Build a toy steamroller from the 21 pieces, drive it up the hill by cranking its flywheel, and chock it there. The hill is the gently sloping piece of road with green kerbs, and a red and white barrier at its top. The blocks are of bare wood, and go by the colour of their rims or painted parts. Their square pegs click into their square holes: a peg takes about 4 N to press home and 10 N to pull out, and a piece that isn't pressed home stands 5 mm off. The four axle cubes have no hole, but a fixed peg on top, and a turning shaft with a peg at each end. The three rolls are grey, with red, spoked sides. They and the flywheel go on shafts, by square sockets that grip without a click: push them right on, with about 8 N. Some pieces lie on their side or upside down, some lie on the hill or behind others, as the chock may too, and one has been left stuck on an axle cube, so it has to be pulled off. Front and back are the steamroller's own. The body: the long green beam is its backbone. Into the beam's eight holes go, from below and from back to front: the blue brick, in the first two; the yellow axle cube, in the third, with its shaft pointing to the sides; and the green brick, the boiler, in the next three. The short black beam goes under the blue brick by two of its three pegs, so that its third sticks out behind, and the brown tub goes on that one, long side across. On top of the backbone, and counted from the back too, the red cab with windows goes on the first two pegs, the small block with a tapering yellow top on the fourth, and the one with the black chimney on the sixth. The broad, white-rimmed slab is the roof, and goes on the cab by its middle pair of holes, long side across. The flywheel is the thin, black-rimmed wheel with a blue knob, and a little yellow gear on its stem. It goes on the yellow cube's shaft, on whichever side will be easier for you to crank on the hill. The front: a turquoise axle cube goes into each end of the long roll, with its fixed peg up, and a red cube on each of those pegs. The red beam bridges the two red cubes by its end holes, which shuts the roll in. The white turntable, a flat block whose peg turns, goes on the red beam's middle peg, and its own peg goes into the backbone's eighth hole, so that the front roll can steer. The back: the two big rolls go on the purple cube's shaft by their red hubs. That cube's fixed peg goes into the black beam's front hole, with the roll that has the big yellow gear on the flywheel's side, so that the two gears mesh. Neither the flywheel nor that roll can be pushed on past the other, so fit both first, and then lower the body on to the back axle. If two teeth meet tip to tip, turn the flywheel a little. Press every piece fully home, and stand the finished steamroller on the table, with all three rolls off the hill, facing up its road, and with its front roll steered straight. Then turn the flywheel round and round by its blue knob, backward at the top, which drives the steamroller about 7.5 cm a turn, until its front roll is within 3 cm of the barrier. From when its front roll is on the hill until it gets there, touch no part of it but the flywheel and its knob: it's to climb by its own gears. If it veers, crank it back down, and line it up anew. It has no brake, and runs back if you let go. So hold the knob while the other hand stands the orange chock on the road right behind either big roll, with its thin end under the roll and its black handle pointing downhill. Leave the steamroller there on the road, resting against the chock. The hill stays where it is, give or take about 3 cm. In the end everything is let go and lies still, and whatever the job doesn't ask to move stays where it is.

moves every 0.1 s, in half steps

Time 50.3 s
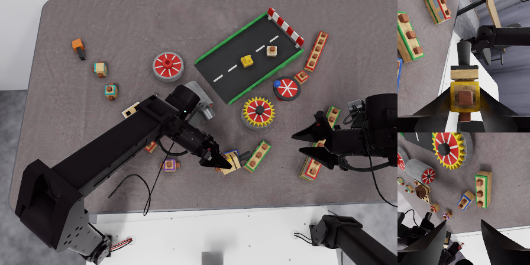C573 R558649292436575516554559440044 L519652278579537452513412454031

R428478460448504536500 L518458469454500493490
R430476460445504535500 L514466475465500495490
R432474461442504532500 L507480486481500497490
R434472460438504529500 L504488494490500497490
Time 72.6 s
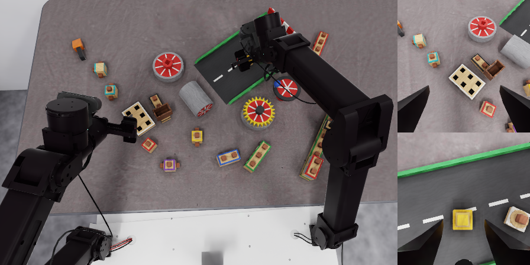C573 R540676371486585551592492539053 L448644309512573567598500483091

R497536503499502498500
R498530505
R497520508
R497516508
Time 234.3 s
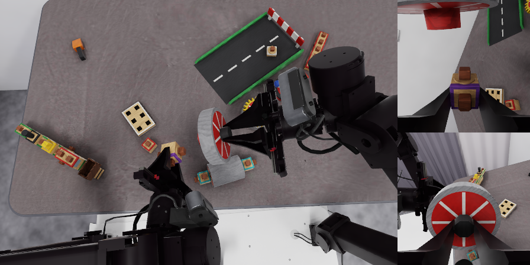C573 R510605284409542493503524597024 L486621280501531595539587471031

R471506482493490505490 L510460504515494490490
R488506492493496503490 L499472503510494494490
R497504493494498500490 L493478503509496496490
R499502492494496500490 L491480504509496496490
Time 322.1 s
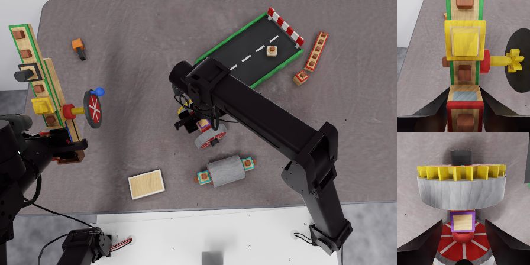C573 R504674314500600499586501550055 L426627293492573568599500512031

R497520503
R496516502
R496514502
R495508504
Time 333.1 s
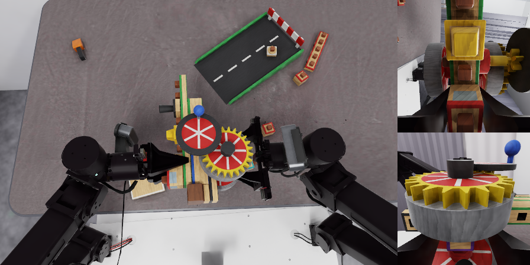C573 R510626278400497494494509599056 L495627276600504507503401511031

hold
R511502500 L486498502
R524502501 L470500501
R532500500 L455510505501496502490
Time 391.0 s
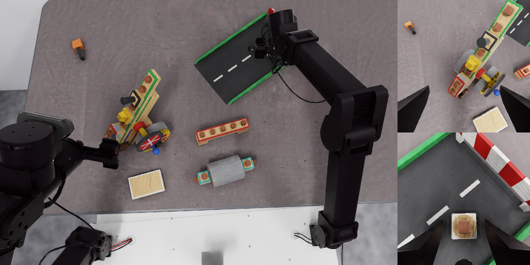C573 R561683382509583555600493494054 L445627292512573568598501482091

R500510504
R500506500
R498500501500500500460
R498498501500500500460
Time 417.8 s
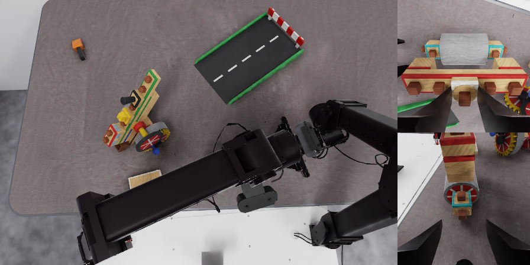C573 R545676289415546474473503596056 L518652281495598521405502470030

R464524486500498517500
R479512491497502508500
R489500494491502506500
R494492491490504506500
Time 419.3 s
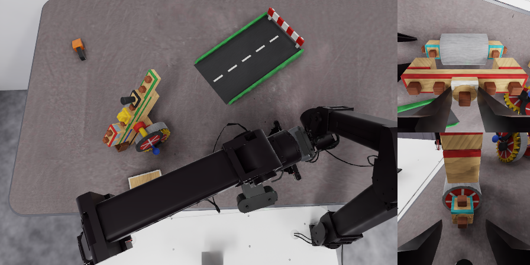C573 R542678287413541474472502596056 L518652281495598521405502470030

L504522498
L506526498498500501490
L504520500
L503518501
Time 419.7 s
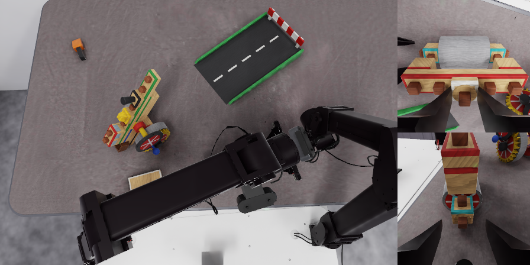C573 R542678287413541474472502596056 L518656281494598520405501470030

L502518499
L503518501
L503516501
L503512501
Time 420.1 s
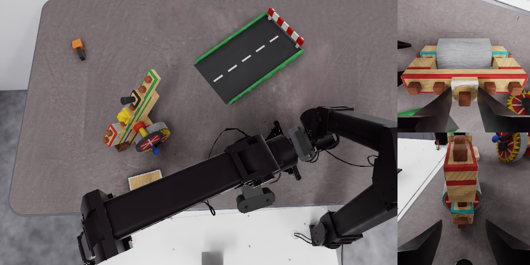C573 R542678287413541474472502596056 L519659281494598520405500470030

L500508500
L500504500
hold
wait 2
L500502500
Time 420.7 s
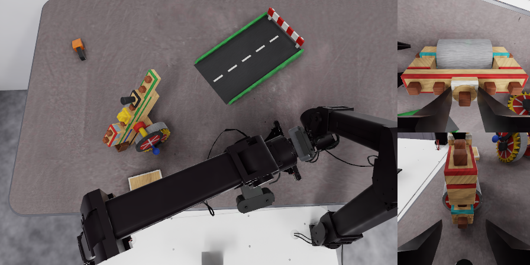C573 R542678287413541474472502596056 L519660281494598520405501470030

L498504501
L500506500
L500506500
L502506499
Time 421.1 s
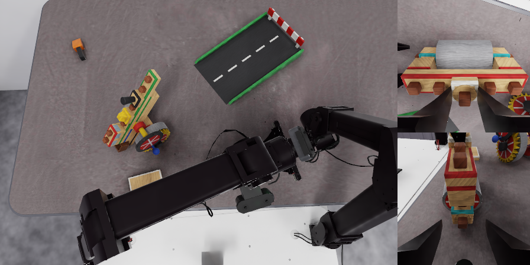C573 R542678287413541474472502596056 L519661281494598520405501470030

L502506499
L500506500
L500506500
L502504499
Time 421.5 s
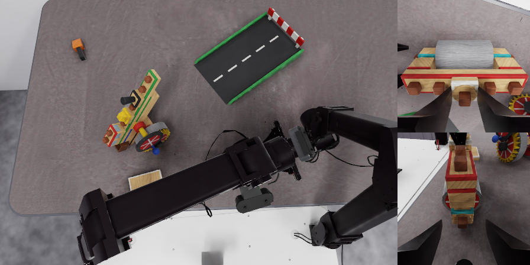C573 R542678287413541474472502596056 L519662281494598520405501470030

hold
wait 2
R487508494501498502500
R477514492500496504500
R481514495
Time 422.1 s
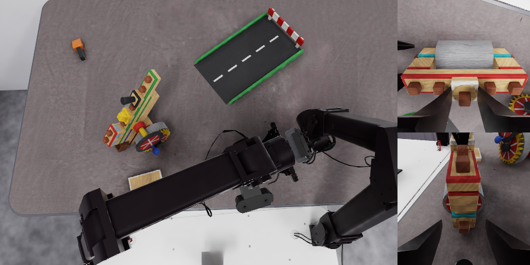C573 R539680286412540473471502596056 L519662281494598520405501470030

R481512497
R481510497
R481510495
R487506501
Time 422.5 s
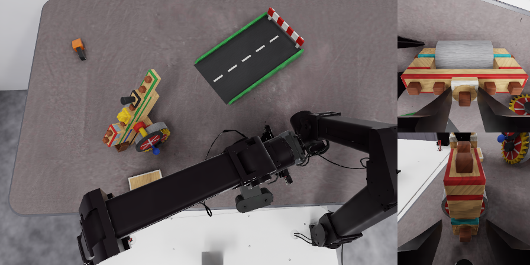C573 R536681285412539472470502595056 L519662281495598520405501470030

R490506502
R487506501
R486506497
R484506498
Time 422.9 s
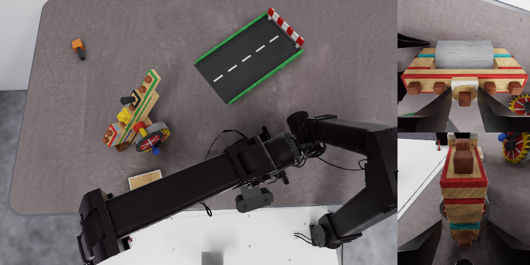C573 R534682284412539472470502595056 L519662281494598520405501470030

R487504501
R493502503
R497500503
R499500503503500501460
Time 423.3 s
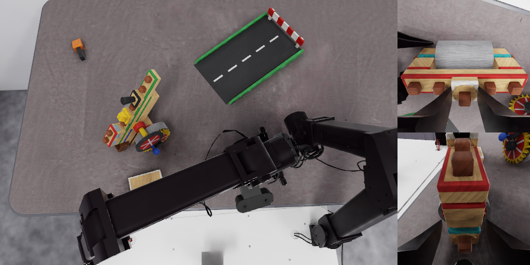C573 R533683284412539472471502596049 L519662281494598520405501470030

R499500503503500501460
R499500503503500501460
R499500503503500501470
R500500500503500501470
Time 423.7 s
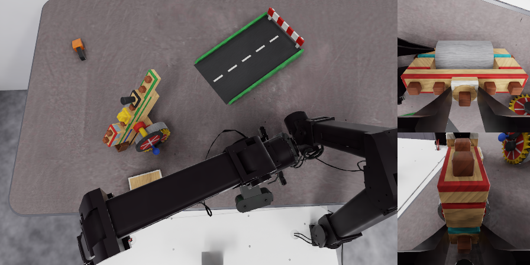C573 R533683284412539473471501596031 L519662281494598520405501470030

R500500500500500500470
hold
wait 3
L497510497
L496520495499500503490
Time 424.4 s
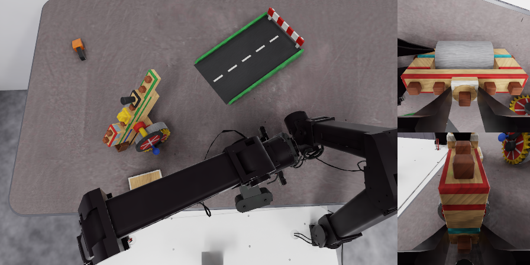C573 R533683284412540473471501596031 L518662281495598520405501470030

L494528491496500506490
L494538490493500509490
L492540486491500510490
L490538485489500509490
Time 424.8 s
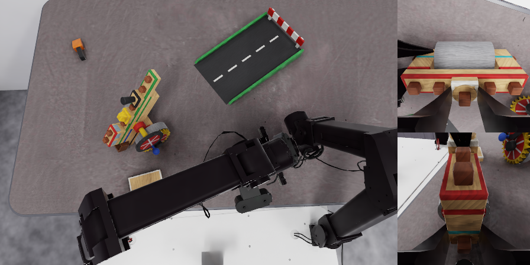C573 R533683284412540472470501596031 L519664281495598521405501470031

L490536485489500509490
L490534485489500509490
L494518490493500505490
L498504496498500501490
L499502498498500501490
L500496500499500498490
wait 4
R500500500501500502520
R500500500501500502520
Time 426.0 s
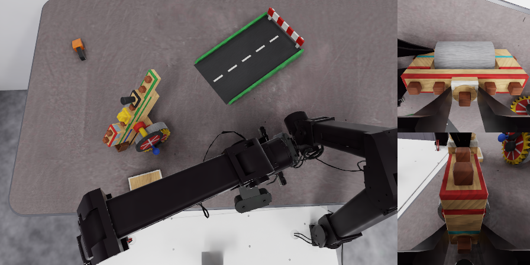C573 R533682284412538473471502596040 L518664281495598521405501470031

R500500500502500499517
R503504501
R503506501
R503506501
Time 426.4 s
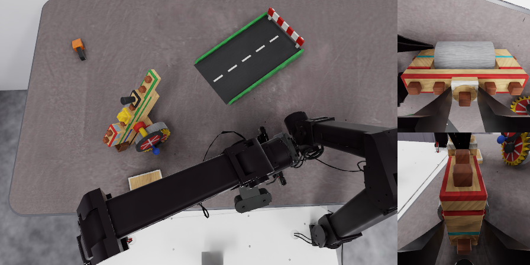C573 R533682284412538473471502596050 L518663281495598521405502470031

R503504501
hold
hold
hold
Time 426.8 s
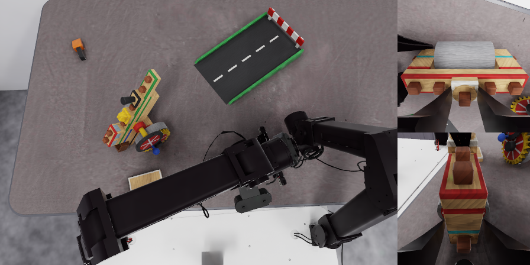C573 R533683284412539473471501596050 L518664281495598521405502470031

hold
R518494508
R538486513
R549464508496498506500
R547446498494496511500
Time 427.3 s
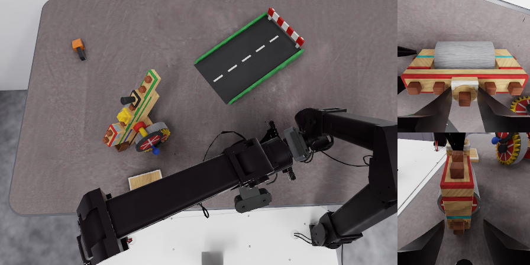C573 R540678288411538474472500596050 L518663281495598521405502470031

R529426492491496521500
R511418491489498526500
R485444489491500521500
R469474487494502511500
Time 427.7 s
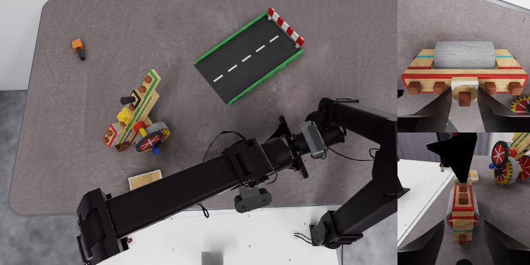C573 R541667287408527472470500596050 L518663281495598521405502470031

R475492491496500506500
R489494500
R497496503
hold
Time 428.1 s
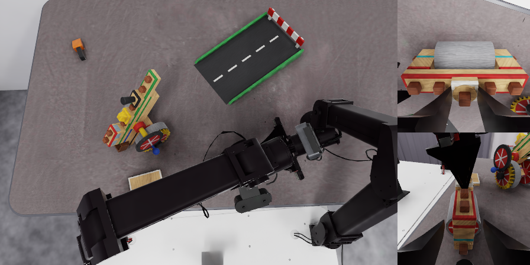C573 R539667286408526471470499595050 L518663281495598521405502470031

hold
hold
hold
hold
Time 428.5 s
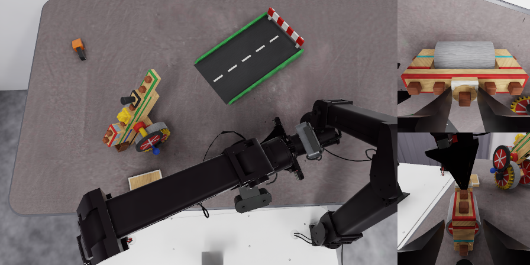C573 R539667286407524471470500595050 L518663281495598521405502470031

hold
hold
R488504496502500499500
R478510494
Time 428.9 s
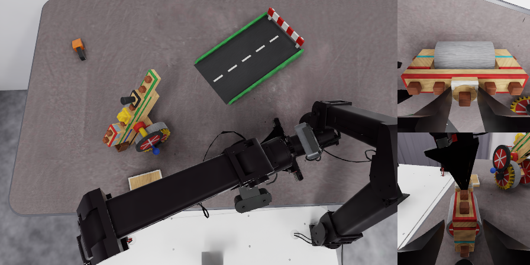C573 R537667285407524471470501595050 L518663281495598521405502470031

R482508499
R486504502
R485502500
R482504499
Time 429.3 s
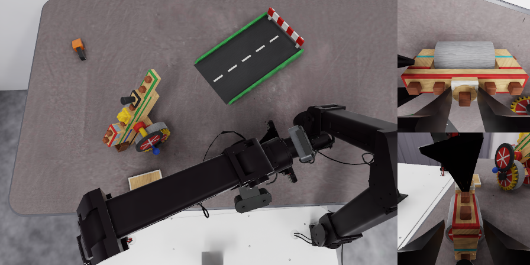C573 R534668284408525471470501595050 L518663281495598521405502470031

R490502502
R491502504
R488502503
R486502502
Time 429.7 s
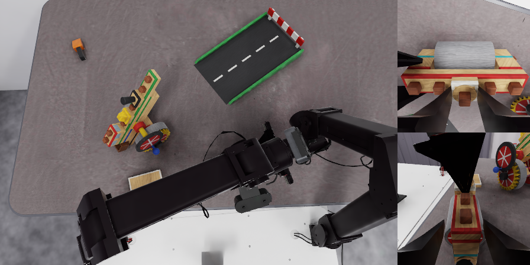C573 R532669283408525471470501595050 L518663281495598521405502470031

R486500502
R491500504
R496498506
R500498504504502500460
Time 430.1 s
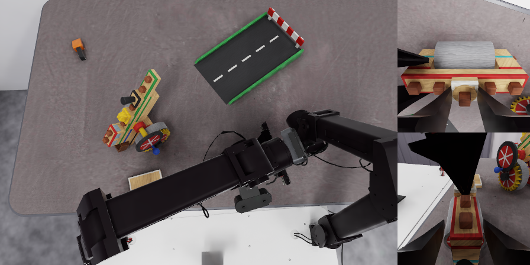C573 R531670283408525471470501595043 L518663281495598521405502470031

R500498504504500500460
R500498504504500500464
R499498503502500499470
R499498503502500499470
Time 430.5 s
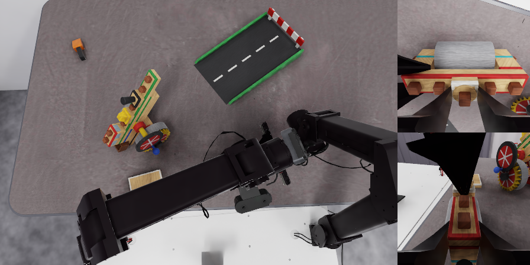C573 R531669283408525471470501596031 L519663281495598520404502470031

R499500503503500501470
hold
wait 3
L500502500501500502514
L500502500501500502509
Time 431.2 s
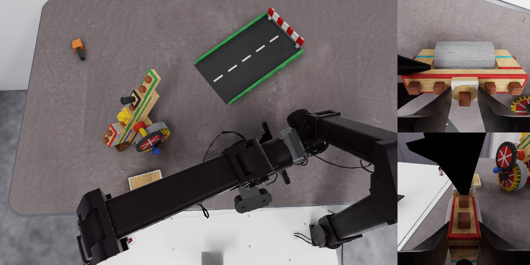C573 R531669283408525471470500596031 L518663281495598521405502470035

L500502500500500500507
hold
hold
hold
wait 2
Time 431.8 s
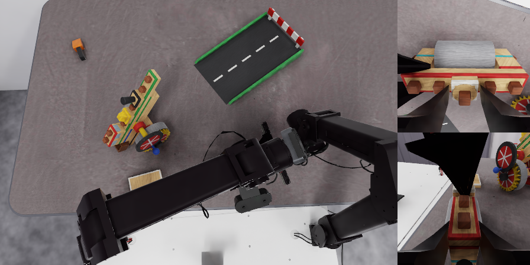C573 R531670283408525471470500596031 L518663281495598521405502470039

hold
hold
hold
L503468501
L503436503
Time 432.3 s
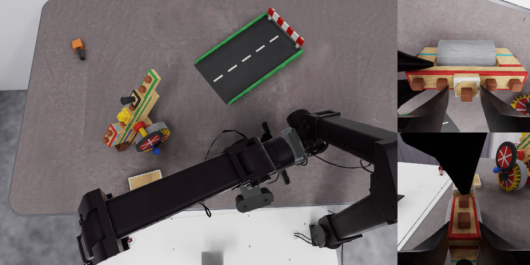C573 R531670283408525471470500596031 L519660282496598521405503470039

L491422515496484491514
L477430524491470484514
L471446540488456475509
L471454544487450468500
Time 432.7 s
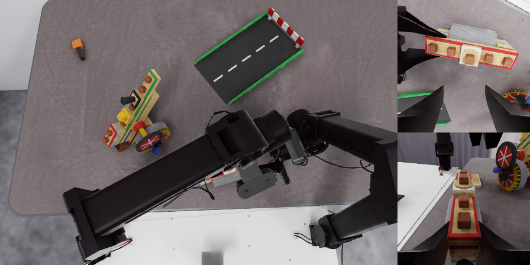C573 R531670283408525471470500596031 L516648287504599516413512452053

L473462545486448465500
L478464546487448462500
L478464546487448462500
L476462547488450460500
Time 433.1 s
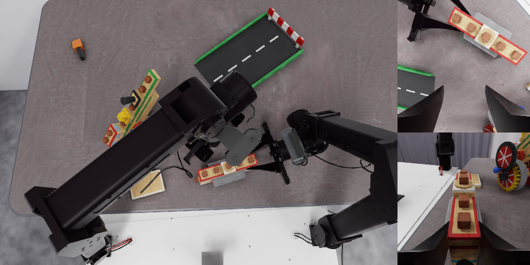C573 R531670283408525471470500596031 L510642296522597512438524426053

L471462546488450460500
L472460548490450459500
L469458547490452459500
L468458548491454456500
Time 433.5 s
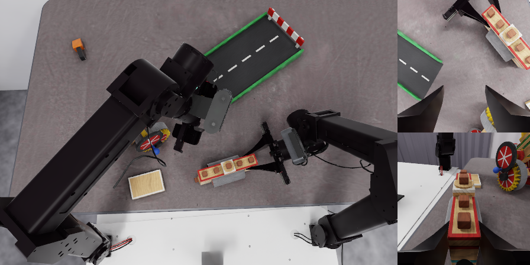C573 R531670283408525471470500596031 L503635305541590516471529409053

L462456546491454456500
L460456544491456456500
L455454542493458455500
L451454539495458455500
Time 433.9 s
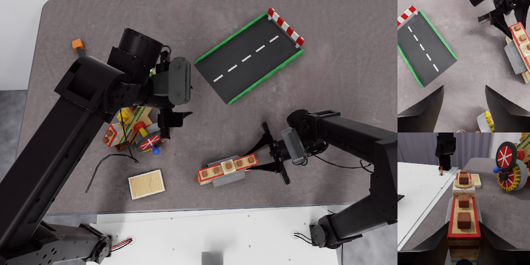C573 R531670283408525471470500596031 L493629312557578525505526404053

L445454535496460454500
L444454533496462454500
L438454527498462451500
L434456523498464451500
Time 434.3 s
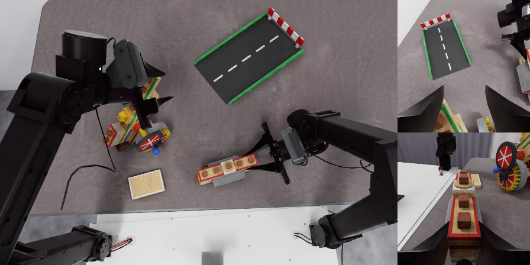C573 R531670283408525471470500596031 L481623317569562538536517408053

L431456515500466452500
L428458510502468452500
L438474506503474455500
L450488505505478459500
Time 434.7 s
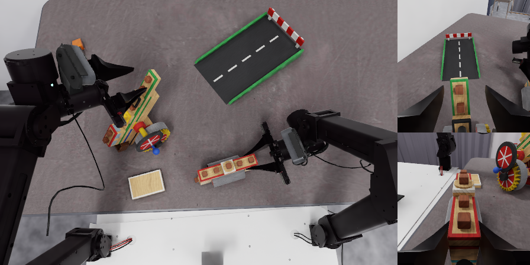C573 R531670283408525471470500596031 L468619318574542552557502418053

L486508512505488476500
L512516519506494489500
L515510516506498498500
L502500510
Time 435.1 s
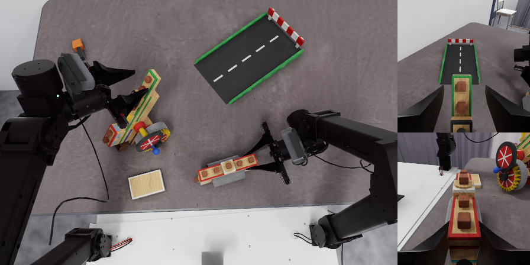C573 R531670283408525471470500596031 L468623320576536555559497419053

L496492506504496500500
L498492505
L498492505
L498492505
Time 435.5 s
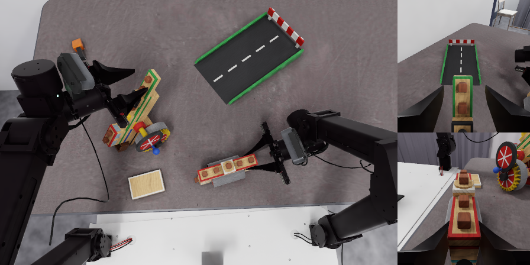C573 R531670283408525471470500596031 L468623320575535555560498420053

L497494503
L499496503
hold
hold
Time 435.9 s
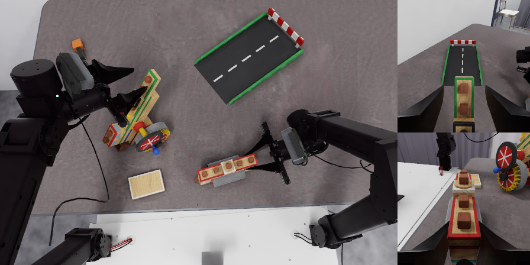C573 R531670283408525471470500596031 L468622321575535556560499420053

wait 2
L510508509
L519516514500502500500
L516518513
L513520512
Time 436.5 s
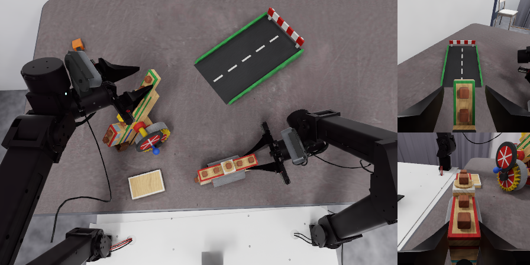C573 R531670283408525471470500596031 L471624323575535556560499420053

L513516510
L512518508
L509514507
L509514507
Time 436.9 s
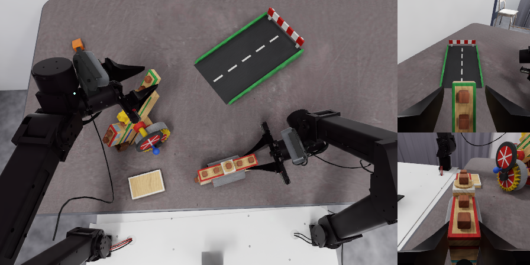C573 R531669283408525471470500596031 L473627324575535556560499420053

L505512507
L505512507
L507514506
L506512504
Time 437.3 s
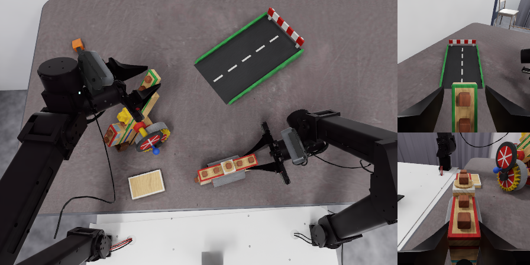C573 R531669283408525471470500596031 L474628325575535556560499420053

L503508501
L500504500
L500504500500502500460
L500504500500502500460
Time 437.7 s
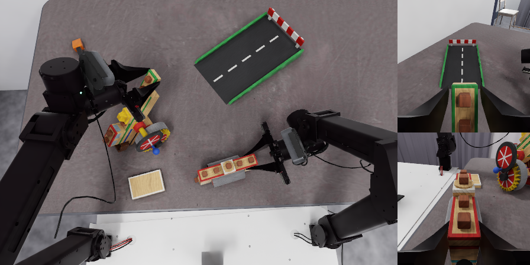C573 R531669283408525471470500596031 L474628326575535556560499420036

L499504498500502500460
L501504497500502500469
L501504497500502500469
L501504497500502500469
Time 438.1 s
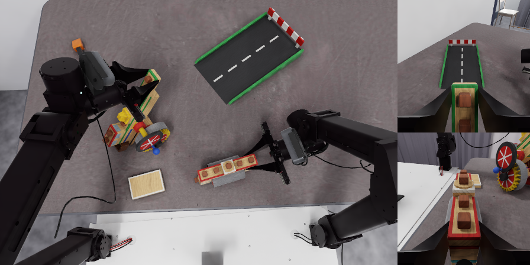C573 R531669283408525471470500596031 L475628326576534556560499420031

L501502497
hold
hold
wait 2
L507504506497500503490
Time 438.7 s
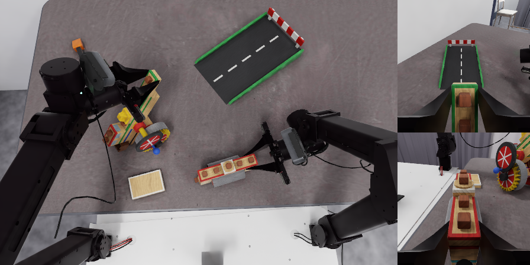C573 R531669283408525471470500596031 L475628325576534555559500419031

L513504510494498507490
L521512520491496515490
L525516524488496518490
L531524528484496524490
